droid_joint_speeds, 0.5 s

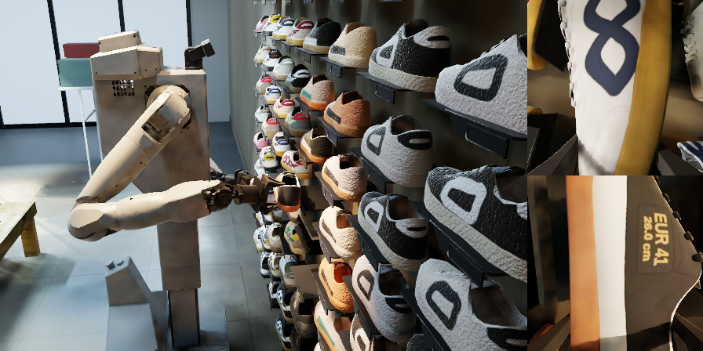R joints 45 -15 -39 140 40 26 28, 345 -382 376, 94 28 -17, 19 -4 98, 69. L joints -37 57 -21 -120 -50 4 -33, 343 188 200, 82 -56 6, -4 -16 -99, 47. Camera 70 -1746 949, 15 93 -34, 99 -16 0

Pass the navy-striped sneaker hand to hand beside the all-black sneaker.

[-0.29, 0.04, 0.22, -0.06, 0.25, -0.24, 0.10, 0.68, 0.17, -0.17, -0.19, -0.02, -0.17, 0.05, 0.14, 0.93]
